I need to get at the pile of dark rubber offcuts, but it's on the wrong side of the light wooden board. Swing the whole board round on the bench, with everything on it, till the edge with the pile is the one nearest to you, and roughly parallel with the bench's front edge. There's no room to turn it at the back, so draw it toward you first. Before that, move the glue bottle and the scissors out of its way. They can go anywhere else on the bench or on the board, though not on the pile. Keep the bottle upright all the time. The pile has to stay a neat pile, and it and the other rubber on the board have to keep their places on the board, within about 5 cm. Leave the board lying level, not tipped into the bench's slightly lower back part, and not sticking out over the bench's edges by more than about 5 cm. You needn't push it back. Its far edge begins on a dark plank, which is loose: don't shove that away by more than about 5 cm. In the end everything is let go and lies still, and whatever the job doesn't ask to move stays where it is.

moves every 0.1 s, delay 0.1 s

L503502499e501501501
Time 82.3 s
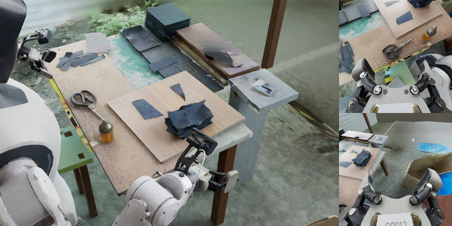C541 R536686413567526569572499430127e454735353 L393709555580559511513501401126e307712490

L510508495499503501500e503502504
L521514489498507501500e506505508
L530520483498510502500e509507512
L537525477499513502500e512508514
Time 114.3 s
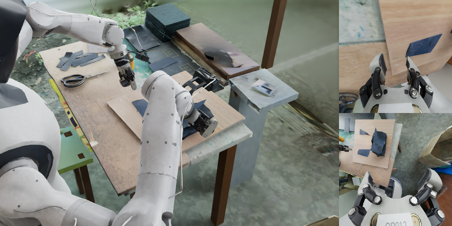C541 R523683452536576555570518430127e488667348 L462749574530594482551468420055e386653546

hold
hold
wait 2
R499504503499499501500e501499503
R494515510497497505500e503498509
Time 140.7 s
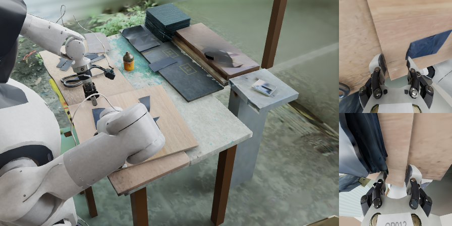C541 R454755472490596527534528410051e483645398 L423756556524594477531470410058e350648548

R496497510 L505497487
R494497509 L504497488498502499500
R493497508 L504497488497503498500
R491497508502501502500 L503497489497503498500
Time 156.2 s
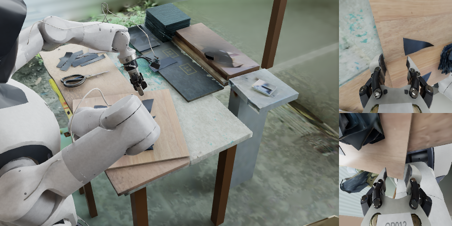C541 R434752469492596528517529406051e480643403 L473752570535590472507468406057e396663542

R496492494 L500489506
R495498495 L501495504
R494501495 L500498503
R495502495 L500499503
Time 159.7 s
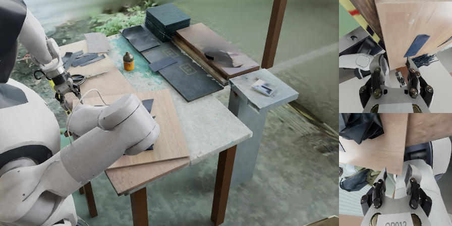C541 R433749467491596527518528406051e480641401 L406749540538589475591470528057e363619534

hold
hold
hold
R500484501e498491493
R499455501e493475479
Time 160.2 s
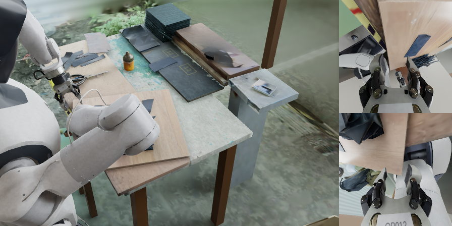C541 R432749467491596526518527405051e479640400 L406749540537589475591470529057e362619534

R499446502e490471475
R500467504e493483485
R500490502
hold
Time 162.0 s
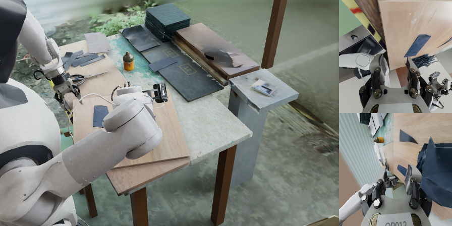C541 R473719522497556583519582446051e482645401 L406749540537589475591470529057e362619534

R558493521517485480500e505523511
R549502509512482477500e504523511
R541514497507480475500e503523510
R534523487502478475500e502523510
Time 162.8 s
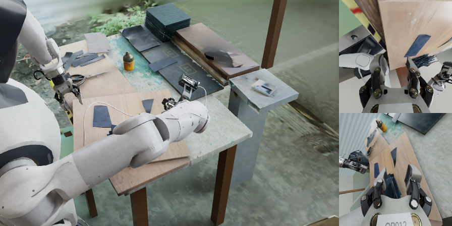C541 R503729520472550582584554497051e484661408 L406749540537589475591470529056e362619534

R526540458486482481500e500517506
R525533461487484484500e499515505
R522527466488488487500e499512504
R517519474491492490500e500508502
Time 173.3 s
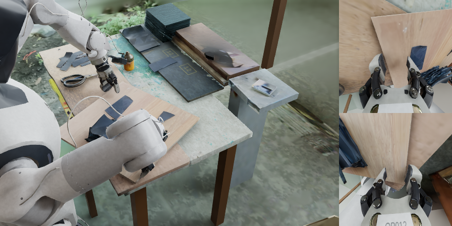C541 R476756467491595529577526441052e484642390 L441755575530595488573469439058e391638539

R486498504501503502500 L516500498501506498500
R485498504500503502500 L516500498501506499500
R486499504500502502500 L516500498500506498500
R486499504500502502500 L516500497500506498500
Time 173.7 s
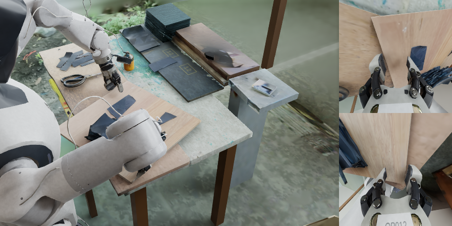C541 R473756467492595529573525436052e484642390 L446755577530595488569470434058e393640539

R486499504501503503500 L515500497500506498500
R485498504501503503500 L516500497500506498500
R486499504500503502500 L516501497500506498500
R486499504500503502500 L516501496500506498500
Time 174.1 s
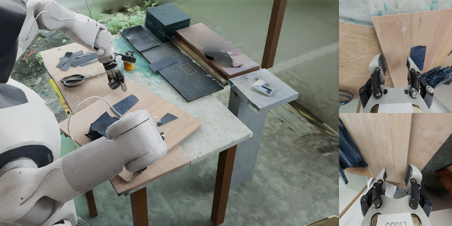C541 R471756467492596528569526432052e484643390 L450755579531594488564470429058e395643539

R487499504500503502500 L516501495500506498500
R487499504500503503500 L515501495500506498500
R488499505500503502500 L515501495500506498500
R488499505501503502500 L515501495500506498500
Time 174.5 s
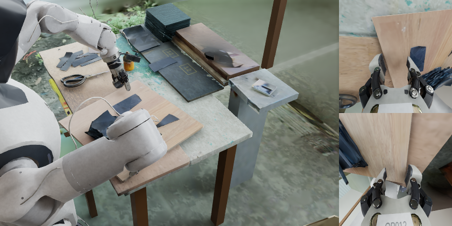C541 R468756467493596527564526427052e484643391 L454755580532594488559470425058e397646538

R487499505501502502500 L516501495500506498500
R487498505501503502500 L516502495500506498500
R488498506500503502500 L515502494500506498500
R488499506500503502500 L515502494500506498500
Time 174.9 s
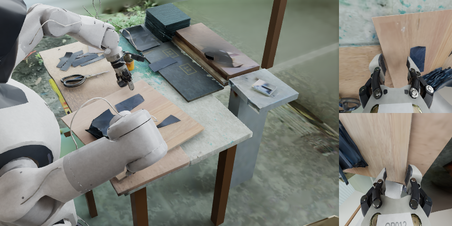C541 R465756468493596527559526424052e484644392 L459755581534593487554470421058e399649538

R490499506501503502500 L514502494500506498500
R491498505 L511502493499505498500
R491499504501501502500 L510503492499504499500
R491499505500502502500 L510503492499504499500
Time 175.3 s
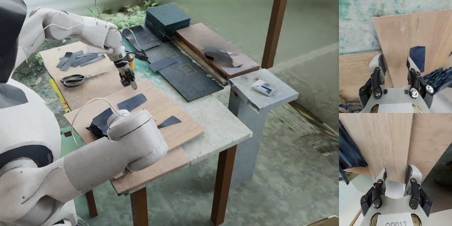C541 R463756469493596527556526421052e485645393 L462754582535593487549470418058e400652538

R492499505500502502500 L511503492499504499500
R492498505501502501500 L510503492499504499500
R493498505 L510503492499504499500
R492498505501501501500 L509503492499504498500
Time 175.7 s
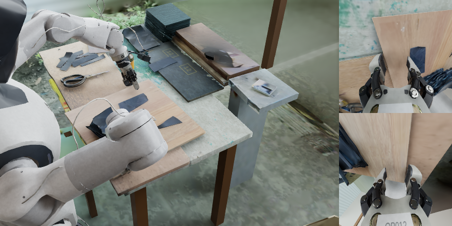C541 R462756469493596526552526419052e485645393 L464754583535593487546471416058e401654538

R493498505 L509502492499504498500
R494498505 L507503491499503499500
R494499505501501502500 L507503492499503500500
R494499505 L508503492499503500500
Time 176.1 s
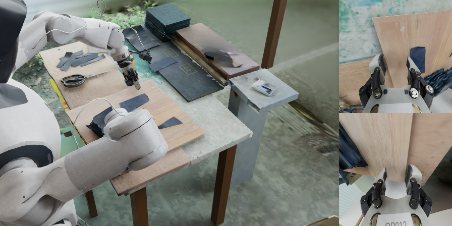C541 R461756469493596526551526418052e485646394 L466754583536592486543470415058e401656538

R494499505 L508502492499503499500
R496499504 L506502493499503499500
R497499502 L503502494
R498499501 L502502495
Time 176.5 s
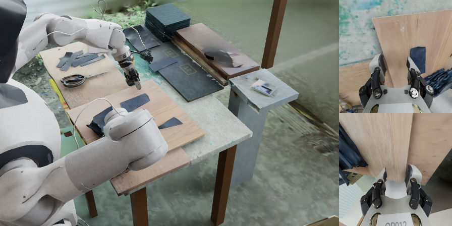C541 R460756470492596526550526417052e485646394 L467755583536592486542471414058e402657538

R499499499 L501502496
R500499498 L501502498
R501499497 L500502499
R501500497 L500502499
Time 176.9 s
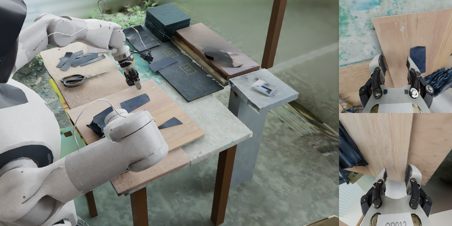C541 R460756469491596527550527418051e485646393 L467755583536592485541470414057e402658538

R501500498
L500502498
L500502498
L500502498
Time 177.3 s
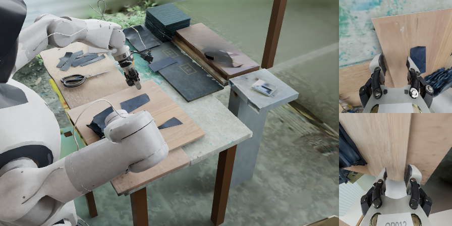C541 R460756468491596527550527418051e485646393 L467755583537592485540470414057e402657538

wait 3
L499493498e500494499
L495473497499502501500e499476497
L487448498500503501500e497454492
L479428504e492438486
L468424508502499500500e486435483
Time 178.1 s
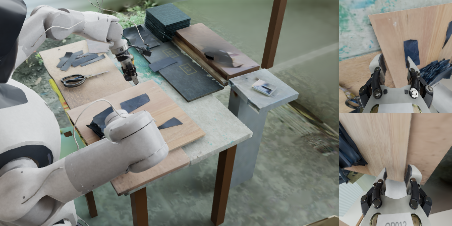C541 R460756468491596527550527418051e485646392 L464742581536592482538468413057e401648536

L464433509502497500500e483445483
L473455507502496499500e487463487
L487479504e493483493
L496494502
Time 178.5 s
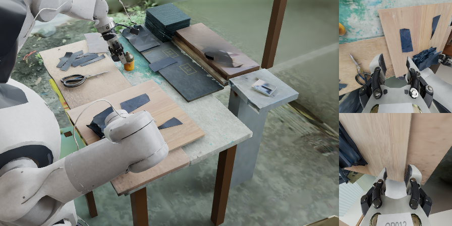C541 R460756468491596527550527418051e485646392 L453721582537591484540469414057e396629530

L499498502
L500498503
L500497503
L500498502
L500498502
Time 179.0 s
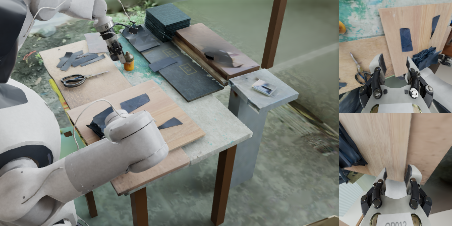C541 R460756469491596527550527418051e485646392 L452720582537591484540469414057e396628530

hold
R507500498501501498500e500498497
R523499492501500493500e498492491
R545497481502499487500e496484483
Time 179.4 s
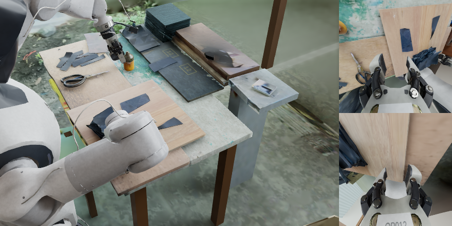C541 R462756468494596528551527418051e485645391 L453720583537592484540469414057e396628530

R563492472503499481500e493477475
R574485461502499478500e489472467
R575478454503499477500e485470461
R572472449504498477500e481471456
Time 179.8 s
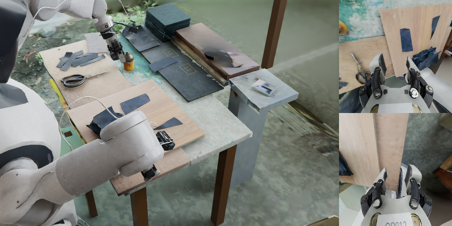C541 R488751457519593533559516421051e482636381 L453720583537592485540469414057e396628530

R561470446503498479500e478473453
R547469447504498482500e475478453
R532470452505497485500e474483453
R520474458505497488500e474488456
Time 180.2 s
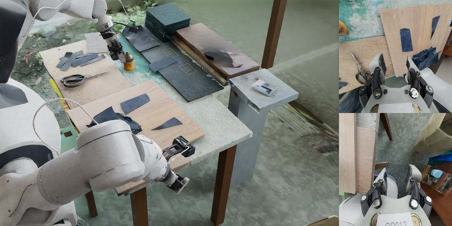C541 R511739437543581540566503425051e474627363 L453720583537592485540469414056e396628530

R509479467505497491500e476493462
R502484476505497493500e480496468
R498489484505497496500e484499476
R497494490503498498500e490500485
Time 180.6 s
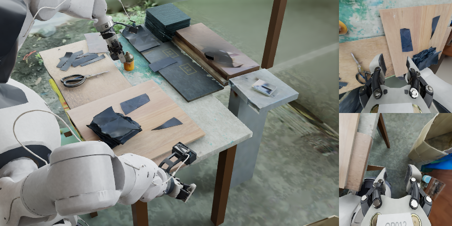C541 R514731426550572549571500429051e465624349 L453720583537592485540469414056e396628530

R499497495e496500494
hold
hold
hold
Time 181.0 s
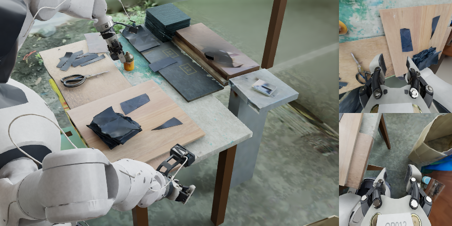C541 R514730424550570551571500430051e463624345 L453720583537592485540469414057e396628530

hold
hold
hold
hold
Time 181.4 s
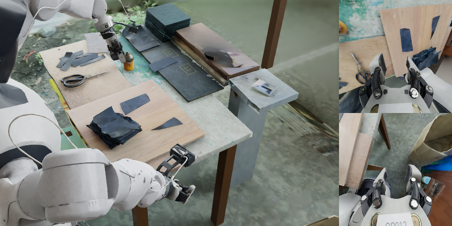C541 R514730424550570551571500430051e463624345 L453720583537592485540469414057e396628530

hold
hold
hold
hold
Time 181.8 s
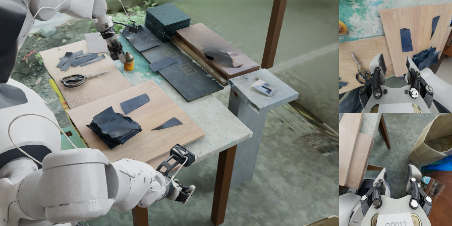C541 R514730424550570551571500430051e463624345 L452720583537592485540469414057e396628530

hold
hold
hold
